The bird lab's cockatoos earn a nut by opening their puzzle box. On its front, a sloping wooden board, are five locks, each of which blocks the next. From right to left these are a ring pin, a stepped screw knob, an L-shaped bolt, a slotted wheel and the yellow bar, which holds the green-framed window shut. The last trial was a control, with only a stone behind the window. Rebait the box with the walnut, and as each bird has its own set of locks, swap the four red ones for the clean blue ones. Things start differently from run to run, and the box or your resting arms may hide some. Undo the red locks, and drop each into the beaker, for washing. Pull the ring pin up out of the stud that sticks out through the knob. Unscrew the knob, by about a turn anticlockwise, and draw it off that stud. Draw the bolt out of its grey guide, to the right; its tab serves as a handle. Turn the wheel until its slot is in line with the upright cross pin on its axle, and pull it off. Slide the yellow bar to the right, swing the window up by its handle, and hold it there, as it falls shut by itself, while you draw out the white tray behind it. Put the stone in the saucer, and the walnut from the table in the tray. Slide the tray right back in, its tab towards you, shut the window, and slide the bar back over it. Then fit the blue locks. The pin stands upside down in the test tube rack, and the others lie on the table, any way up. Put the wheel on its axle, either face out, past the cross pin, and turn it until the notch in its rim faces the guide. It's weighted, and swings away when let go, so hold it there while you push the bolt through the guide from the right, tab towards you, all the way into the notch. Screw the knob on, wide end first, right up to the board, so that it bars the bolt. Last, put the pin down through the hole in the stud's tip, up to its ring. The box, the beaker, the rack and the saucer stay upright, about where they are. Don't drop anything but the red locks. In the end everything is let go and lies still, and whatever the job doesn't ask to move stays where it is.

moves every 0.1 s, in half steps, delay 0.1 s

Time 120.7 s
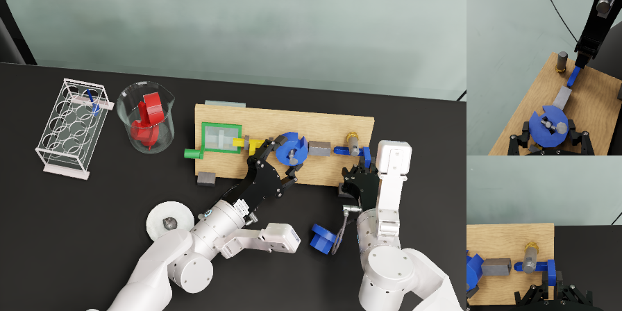C564 R561731355508543590600501491010e599676234 L529729358567496574548578460054e438695254

L500500500502506516500
L500500500504514530500
L500498498505520542500
L500498500504524550500
L500498500505526554500
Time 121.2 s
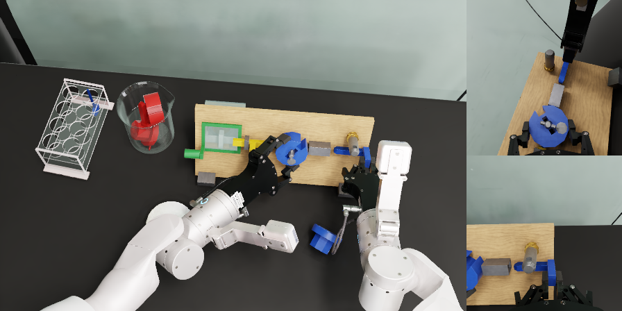C564 R561731355508543590600501491010e599676234 L529729358575515565520588457054e431690259

L500496500506524552500
L500498500506524552500
L500498500506524552500
L500496500506524552500
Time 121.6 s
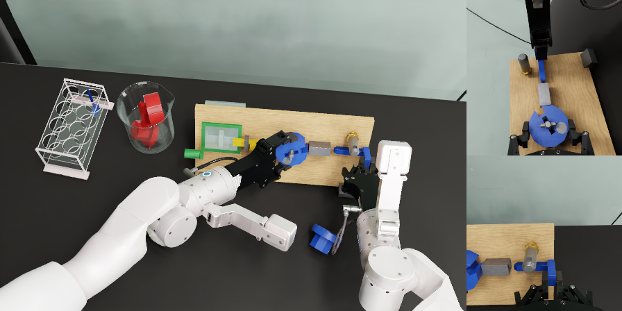C564 R561731355508543590600501491010e599676234 L529729358575538554484590460054e427682265

L502498500506524552500
L502498500505520540500
L502498500504514530500
L502500500502506514500
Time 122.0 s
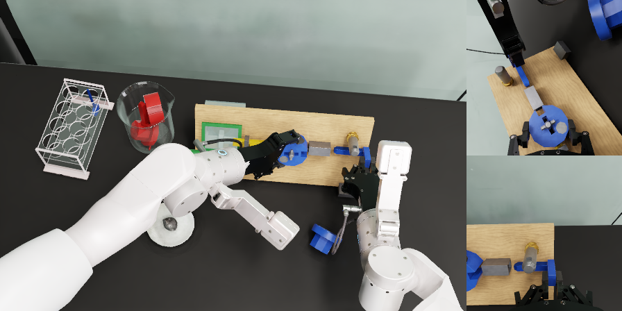C564 R561731355508543590600501491010e599676234 L529729358567559545451581467054e430672271

hold
hold
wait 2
R494498501
R488496499
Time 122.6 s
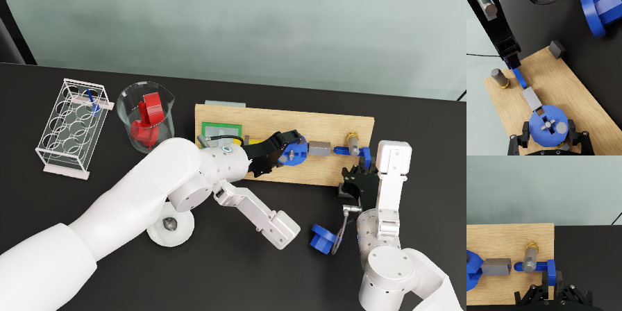C564 R560731355508543590600501491010e599676234 L529729358566561545448579469054e432670271

R486498500
R486498500
R488500501
R486500502
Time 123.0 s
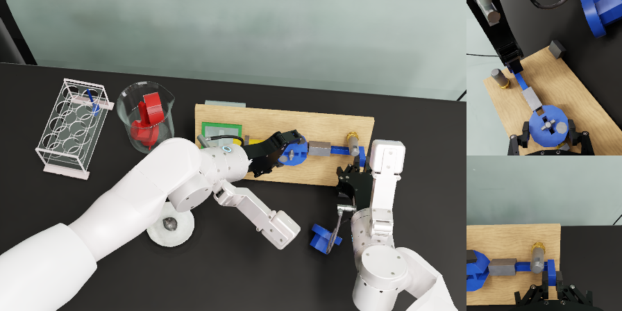C564 R558730355507543590600501491010e598676235 L529729358566561545448579469054e432670271

R486500502
R486500500
R488500499
R488500501
